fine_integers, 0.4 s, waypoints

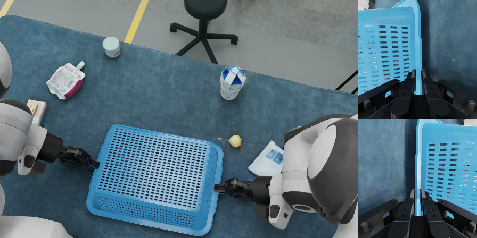R 286 -129 29, -3 83 -56, -2 56 83, 8. L 268 237 26, 3 -82 -57, -3 57 -82, 8. Camera 18 -76 1033, 40 10 -91, 24 -97 0
28649,-12938,2928,441,-27657,-14592,800,26777,23679,2634,-588,27688,-14555,818

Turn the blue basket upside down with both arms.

28299,-12741,2814,567,-27622,-14564,1890,26768,23591,2820,-531,27559,-14640,1921
